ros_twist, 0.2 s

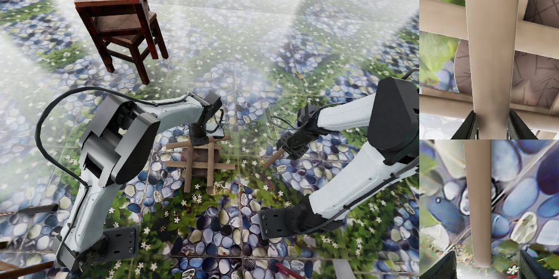R 255 -383 74, -4 1 -100, -82 -57 3, 49. L 331 -18 97, 1 -1 -100, -100 -8 -1, 24. Camera 55 0 724, 40 -9 -91, -11 -99 5

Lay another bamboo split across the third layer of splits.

right_twist: {linear: {x: -0.004, y: -0.003, z: -0.042}, angular: {x: 0.02, y: 0.01, z: -0.10}}
right_gripper: {position: 0.050}
left_twist: {linear: {x: 0.000, y: -0.024, z: -0.038}, angular: {x: 0.00, y: 0.01, z: -0.32}}
left_gripper: {position: 0.000}
